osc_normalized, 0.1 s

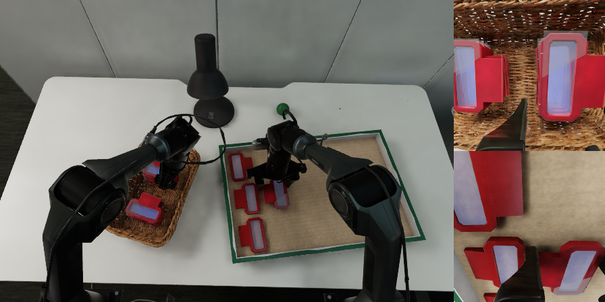R 331 -143 48, -19 -3 -98, 12 -99 1, 70. L 349 156 87, 2 27 -96, 96 -28 -6, 89. Camera 0 0 889, 46 0 -89, 2 -100 1

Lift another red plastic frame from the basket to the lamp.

[0.002, -0.005, 0.001, 0.000, 0.000, 0.000, -0.17, 0.000, 0.000, 0.000, 0.000, 0.000, 0.000, -0.78]
